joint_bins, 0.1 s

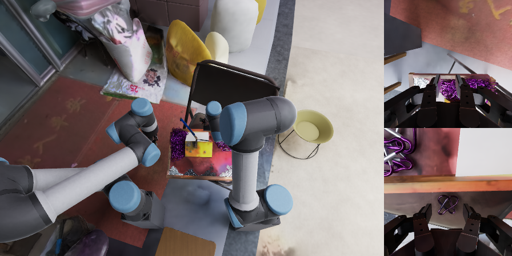R joints -165 -63 126 -169 -95 -164, 489 -65 7, 29 -1 -96, 3 100 0, 52. L joints -223 -119 140 -111 -90 -134, 281 229 172, 0 0 -100, 100 2 0, 26. Camera -176 13 1062, 52 3 -86, 2 -100 -2

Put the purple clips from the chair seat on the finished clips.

128 129 128 127 128 128 158 128 128 128 128 128 128 78
